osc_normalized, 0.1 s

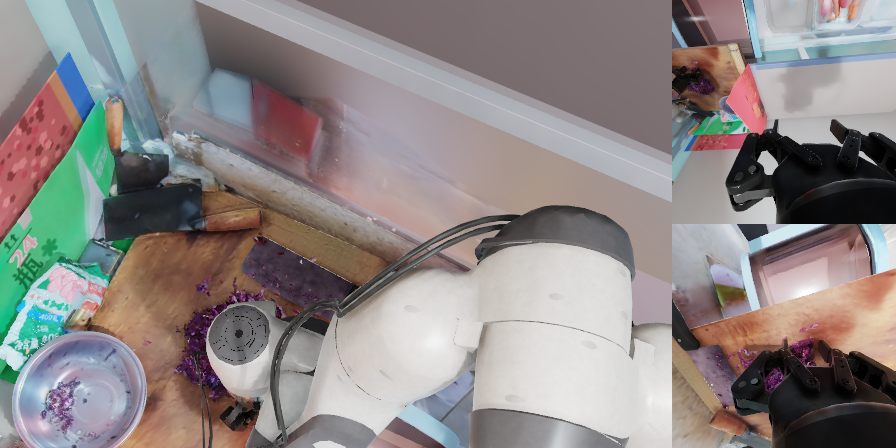R 418 -163 25, -1 -2 -100, 24 97 -2, 56. L 350 306 399, 50 2 -87, 2 100 3, 88. Camera 204 31 1250, 19 -37 -91, -89 -46 0

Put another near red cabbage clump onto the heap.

[0.000, 0.000, -0.004, 0.000, 0.000, 0.000, -0.26, 0.000, 0.000, 0.000, 0.000, 0.000, 0.000, -1.00]
